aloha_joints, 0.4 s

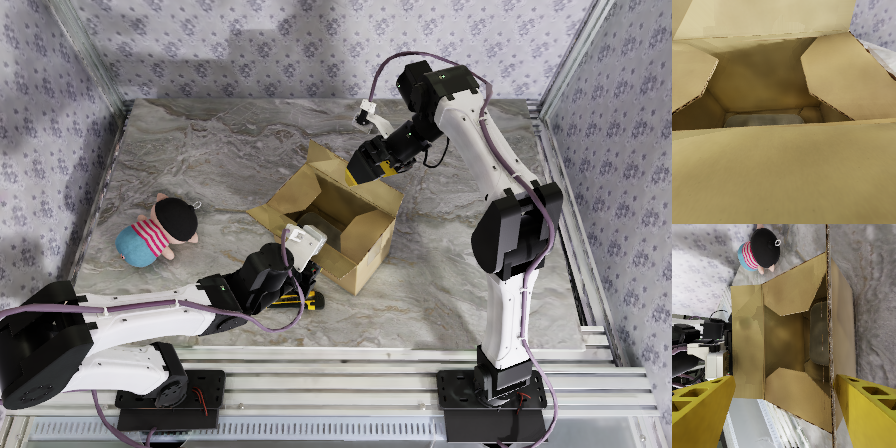R joints 19 118 121 -89 -46 -22, 337 -58 241, -19 69 -70, 60 -48 -63, 82. L joints -59 72 27 16 -16 -8, 233 30 131, 68 -55 -48, -63 -78 -1, 4. Camera -164 -9 923, 51 0 -86, 0 -100 0
[-1.024, 1.256, 0.466, 0.276, -0.274, -0.140, 0.04, 0.338, 2.060, 2.106, -1.545, -0.795, -0.381, 0.89]

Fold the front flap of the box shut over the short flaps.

[-1.024, 1.256, 0.466, 0.275, -0.274, -0.140, 0.04, 0.448, 1.892, 1.843, -1.307, -0.715, -0.239, 0.62]
